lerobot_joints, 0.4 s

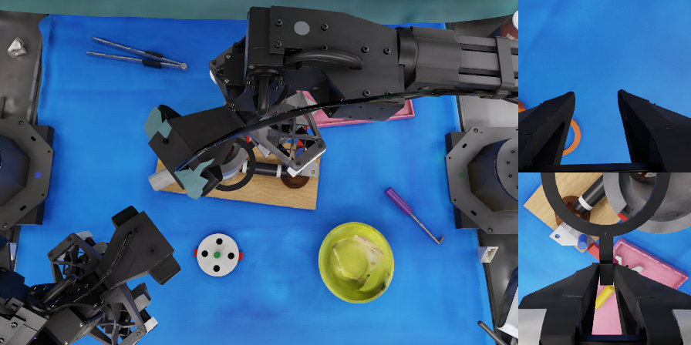R joints -1 21 -25 -2 98 -40, 19 -15 233, 3 -3 -100, 78 63 1, 8. L joints -36 -1 23 10 65 -80, -175 173 138, 10 -12 -99, -76 -65 0, 29. Camera -129 7 668, 21 -3 -98, 1 -100 3
{"right_j1.pos": -1.4, "right_j2.pos": 20.6, "right_j3.pos": -25.2, "right_j4.pos": -1.8, "right_j5.pos": 97.6, "right_j6.pos": -40.0, "right_grip.pos": 12, "left_j1.pos": -35.7, "left_j2.pos": -0.9, "left_j3.pos": 23.0, "left_j4.pos": 9.8, "left_j5.pos": 65.3, "left_j6.pos": -80.4, "left_grip.pos": 43}

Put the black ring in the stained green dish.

{"right_j1.pos": -0.5, "right_j2.pos": 19.2, "right_j3.pos": -21.7, "right_j4.pos": -0.6, "right_j5.pos": 96.1, "right_j6.pos": -34.4, "right_grip.pos": 0, "left_j1.pos": -38.8, "left_j2.pos": -4.3, "left_j3.pos": 25.3, "left_j4.pos": 9.8, "left_j5.pos": 67.0, "left_j6.pos": -83.1, "left_grip.pos": 42}
